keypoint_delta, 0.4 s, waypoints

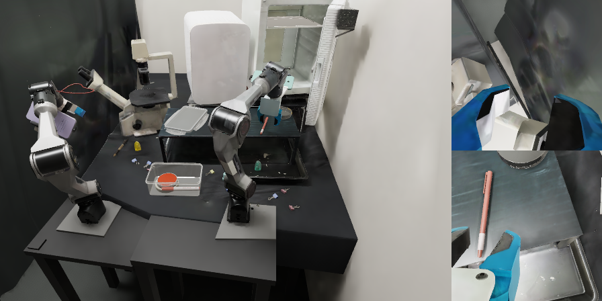R 185 570 1008, 15 83 54, 96 1 -28, 42. L -614 544 1046, -28 60 75, -87 -49 7, 43. Camera 786, 1 58 81, 100 -1 0

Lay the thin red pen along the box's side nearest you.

R493527574491510485499510482 L500500500504502500496498500
